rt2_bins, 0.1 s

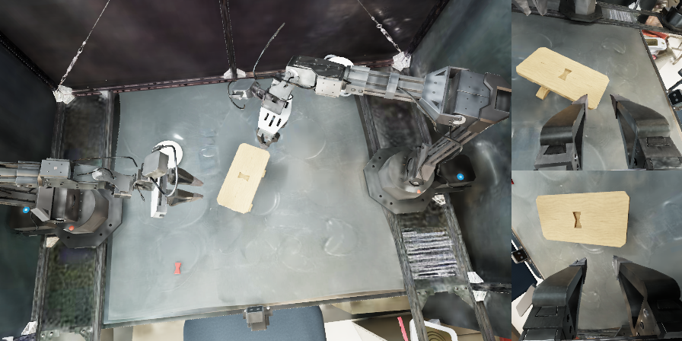R 92 -68 202, -28 32 -91, 82 -41 -39, 29. L -16 108 197, -9 -88 -46, -98 0 20, 26. Camera -222 -22 923, 31 -2 -95, -10 -99 -2

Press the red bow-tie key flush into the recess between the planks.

0 133 128 124 130 141 132 139 119 132 130 129 140 137 151
